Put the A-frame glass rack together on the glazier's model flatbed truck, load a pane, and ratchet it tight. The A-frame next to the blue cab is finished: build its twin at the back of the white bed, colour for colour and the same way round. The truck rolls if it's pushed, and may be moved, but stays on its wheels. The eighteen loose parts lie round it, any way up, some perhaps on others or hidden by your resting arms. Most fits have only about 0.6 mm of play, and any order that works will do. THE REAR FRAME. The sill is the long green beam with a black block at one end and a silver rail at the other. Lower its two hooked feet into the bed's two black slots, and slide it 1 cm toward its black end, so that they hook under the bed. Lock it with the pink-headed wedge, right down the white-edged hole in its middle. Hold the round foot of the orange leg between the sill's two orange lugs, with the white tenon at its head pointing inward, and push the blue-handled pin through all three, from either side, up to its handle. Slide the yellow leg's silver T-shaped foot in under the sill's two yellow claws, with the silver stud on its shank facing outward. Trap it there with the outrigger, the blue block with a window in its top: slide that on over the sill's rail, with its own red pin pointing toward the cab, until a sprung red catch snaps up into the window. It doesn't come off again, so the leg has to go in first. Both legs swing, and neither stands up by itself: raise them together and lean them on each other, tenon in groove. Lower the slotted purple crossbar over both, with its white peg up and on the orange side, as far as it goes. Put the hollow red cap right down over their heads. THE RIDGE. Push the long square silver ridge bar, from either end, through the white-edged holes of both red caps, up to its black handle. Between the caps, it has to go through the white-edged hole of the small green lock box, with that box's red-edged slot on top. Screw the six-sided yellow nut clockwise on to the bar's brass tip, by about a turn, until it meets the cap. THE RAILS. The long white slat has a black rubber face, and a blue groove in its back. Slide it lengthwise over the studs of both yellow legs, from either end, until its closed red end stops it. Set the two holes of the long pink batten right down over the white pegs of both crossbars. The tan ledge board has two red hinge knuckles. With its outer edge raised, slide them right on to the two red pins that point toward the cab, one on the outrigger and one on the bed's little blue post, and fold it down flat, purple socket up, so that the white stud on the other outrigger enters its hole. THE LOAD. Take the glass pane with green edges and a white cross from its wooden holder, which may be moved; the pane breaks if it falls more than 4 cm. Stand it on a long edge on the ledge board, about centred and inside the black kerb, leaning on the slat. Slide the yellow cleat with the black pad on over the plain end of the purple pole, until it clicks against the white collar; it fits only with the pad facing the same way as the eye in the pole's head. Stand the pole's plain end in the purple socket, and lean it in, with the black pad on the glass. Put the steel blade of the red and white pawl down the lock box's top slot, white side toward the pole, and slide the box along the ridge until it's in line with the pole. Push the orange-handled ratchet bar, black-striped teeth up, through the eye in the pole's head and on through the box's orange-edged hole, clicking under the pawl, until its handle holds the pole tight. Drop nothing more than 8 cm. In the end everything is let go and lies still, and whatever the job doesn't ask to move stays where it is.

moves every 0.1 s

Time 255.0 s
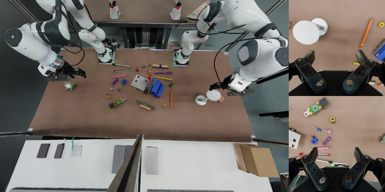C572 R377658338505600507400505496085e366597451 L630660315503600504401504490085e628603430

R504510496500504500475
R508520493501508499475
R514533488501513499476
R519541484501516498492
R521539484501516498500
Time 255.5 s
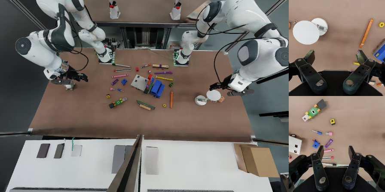C572 R379667335505600508400504508060e367598449 L630660315503600504401504490085e628603430

R522539484502516497500
R522538484502517497500
R522537484501518497500
R523539484501518497500
R524540484501518497500
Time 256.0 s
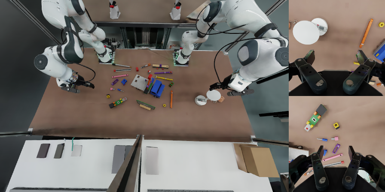C572 R385683330508599510404505529060e368601441 L630660315503600504401504490085e628603430

R523539484502518497500
R523540484502518497500
R523540483502519496500
R523539483502518497500
R523539483502518497500
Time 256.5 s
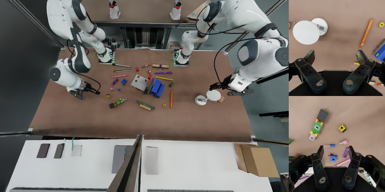C572 R392699324512599511413505549060e370605433 L630660315503600504401504490085e628603430

R523539482502519497500
R523538482502518497500
R523539481503518497500
R523539480503519497500
R523537479503518498500
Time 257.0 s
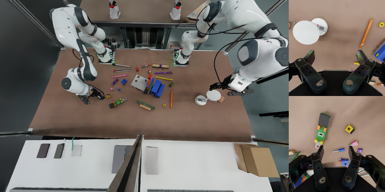C572 R397713321516598512424504565060e372609426 L630660315503600504401504490085e628603430

R523537477503518498500
R524537475503518498500
R523537475503518498500
R523538475503518498500
R522539475503518498500
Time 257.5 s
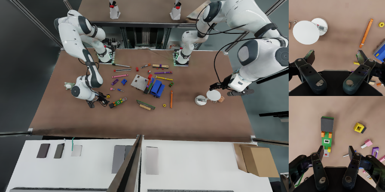C572 R405730316520597513442501581060e375618416 L630660315503600504401504490085e628603430

R520535476502516498500
R518532479501511498500
R516528481500506499500
R514523483500504499500
R512513486499503499500
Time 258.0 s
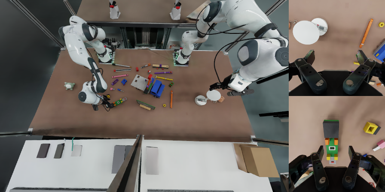C572 R409743312521597514450499586060e377626409 L630660315503600504401504490085e628603430

R510510488499503499500
R509508490499503499500
R509508491499502499500
R509509492
R508506492499502499500
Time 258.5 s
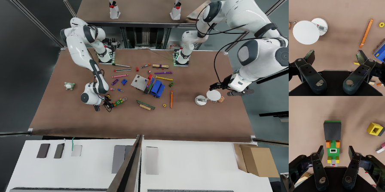C572 R410747312521597514450498587060e378628408 L630660315503600504401504490085e628603430

R508506492499502498500
R508506492498502498500
R508507492498502498500
R508507493
R507505494
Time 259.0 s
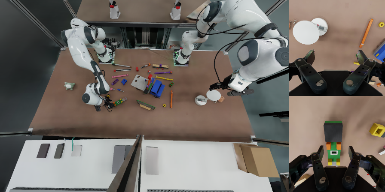C572 R411750311521597513451499587060e378629407 L630660315503600504401504490085e628603430

R507502494
R506500494
R506499494
R505499494
R503499496
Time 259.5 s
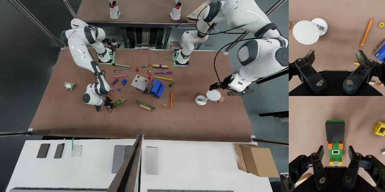C572 R413750311523597512452500588060e378630407 L630660315503600504401504490085e628603430

R501500496
R499501497
R498501498
hold
hold
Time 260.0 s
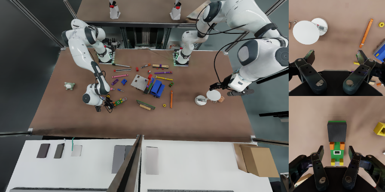C572 R413750310523597512452501588060e379630406 L630660315503600504401504490085e628603430

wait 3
R501505502
R502510503
R503513503
R503514502
R503513501
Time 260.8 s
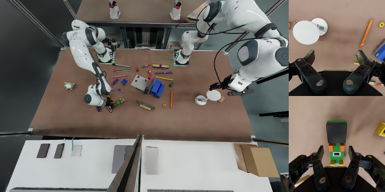C572 R414754310523597513452500588060e379632405 L630660315503600504401504490085e628603430

R502510501
R502508501
R502506500
R502506500
R502506501
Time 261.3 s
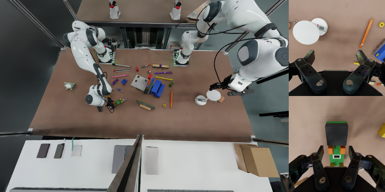C572 R414756311523597513452500588060e380633405 L630660315503600504401504490085e628603430

R501505500
R501503500
hold
hold
hold
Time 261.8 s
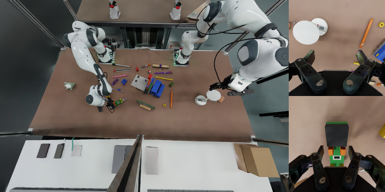C572 R414757310523597512452500588060e380633404 L630660315503600504401504490085e628603430

hold
hold
hold
R501501502500500500460
R501501502500500500460
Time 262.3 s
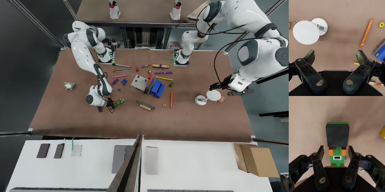C572 R414757310523597512452501587059e380633404 L630660315503600504401504490085e628603430

R501501502501500500460
R500500502501500500460
R500500502501500500460
R500500502501500500460
R500500502501500500460
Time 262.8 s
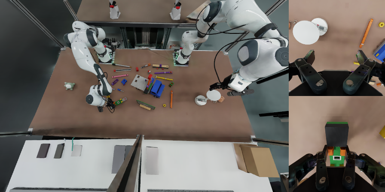C572 R414757310523597512451501587041e380633404 L630660315503600504401504490085e628603430

hold
hold
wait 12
R499489499
R499478499
R506463507498498500490
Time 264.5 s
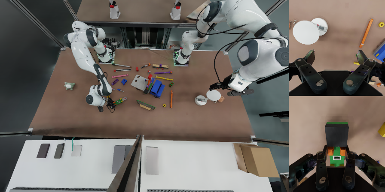C572 R415757312523596514451499587041e380633404 L630660315503600504401504490085e628603430

R512448513496496500490
R523441528494492499490
R530441543492489499490
R529449551492487500490
R525458551491487501490
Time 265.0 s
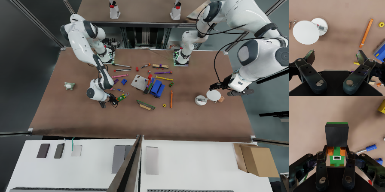C572 R427741320526596512443504582041e381622413 L630660315503600504401504490085e628603430

R520466546491488501490
R517470542490489501490
R516472539490489500490
R516472538490489500490
R518473538490489500490
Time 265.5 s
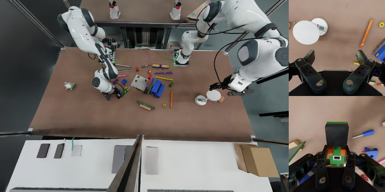C572 R437734333526596510434510575041e382612424 L630660315503600504401504490085e628603430

R520475539490489500490
R520477539489489500490
R521480539489489500490
R521483539489489500490
R520485539489489500490
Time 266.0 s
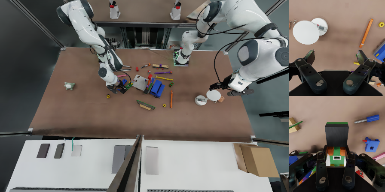C572 R448729347526596507425516565041e382606434 L630660315503600504401504490085e628603430

R520488538489489500490
R520490538489489500490
R520491537489489500490
R520493537489489500490
R520493536489489500490
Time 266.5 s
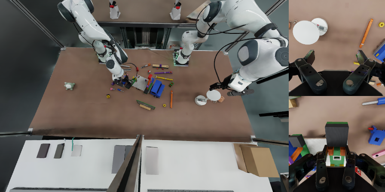C572 R460730361526596504418520554041e384603441 L630660315503600504401504490085e628603430

R517493532489490500490
R515494528490491500490
R511494523491493500490
R508494519491494500490
R503492511492496500490
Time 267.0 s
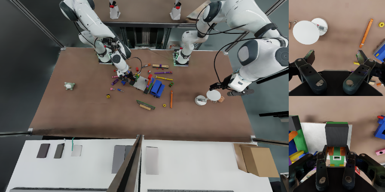C572 R469732374526596501413523543041e386602444 L630660315503600504401504490085e628603430

R500495507493498500490
R498496503494499500490
R498498502494500499490
R499499502495500499490
R499500501495500499490
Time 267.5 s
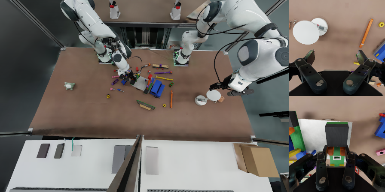C572 R470734376526597500412524541041e387602444 L630660315503600504401504490085e628603430

R500501499495501499490
R500503497495501499490
R501503497495501499490
R502502496496501499490
R502500496496500499490
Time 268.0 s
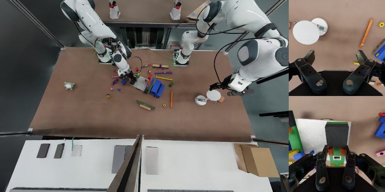C572 R469736377526597500412524541041e387603444 L630660315503600504401504490085e628603430

R502498496496500499490
R503496495496500499490
R503496495496500499490
R503496495496500499490
R502496496496500499490
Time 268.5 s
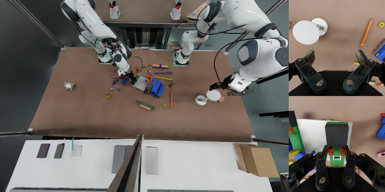C572 R470736376527596498412525541041e387603444 L630660315503600504401504490085e628603430

R500498497
R497499499
R496499499
R496499500
R497498500
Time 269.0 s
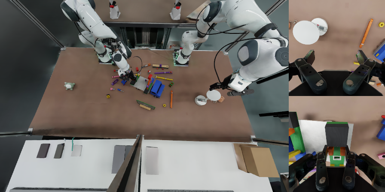C572 R470736375527596496412526540041e387603444 L630660315503600504401504490085e628603430

R498497501
R499497501
R499497501
R499497501
R499497501
R499497501
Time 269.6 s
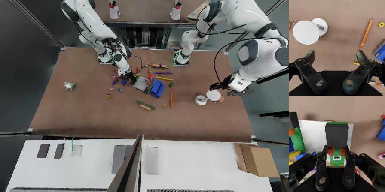C572 R470736375527596496412526540041e387603444 L630660315503600504401504490085e628603430

R499498501
hold
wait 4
R500503500
R500505500
R500507500
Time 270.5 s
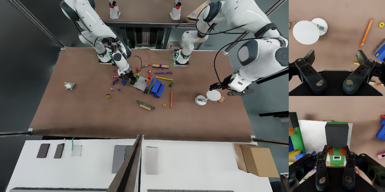C572 R470736376527596496412526540041e387602445 L630660315503600504401504490085e628603430

R500509499
R500509501
R501509502
R501508503
R501507504
